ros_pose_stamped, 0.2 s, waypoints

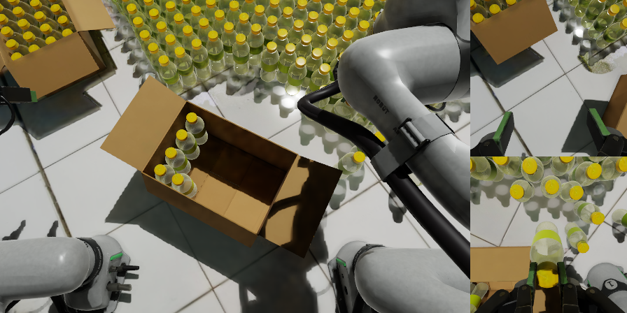R 366 -283 329, 1 -1 -100, -44 -90 1, 30. L 343 445 370, 44 -2 -90, 3 -100 4, 90. Camera 57 -47 925, 28 3 -96, 2 -100 -3
right_pose: {position: {x: 0.3664, y: -0.2827, z: 0.3289}, orientation: {x: 0.974, y: -0.225, z: 0.005, w: 0.004}}
right_gripper: {position: 0.0297}
left_pose: {position: {x: 0.3432, y: 0.4454, z: 0.3700}, orientation: {x: 0.974, y: 0.021, z: 0.226, w: 0.015}}
left_gripper: {position: 0.0903}

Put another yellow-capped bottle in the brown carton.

right_pose: {position: {x: 0.3646, y: -0.2027, z: 0.3889}, orientation: {x: 0.974, y: -0.227, z: -0.003, w: 0.000}}
right_gripper: {position: 0.0000}
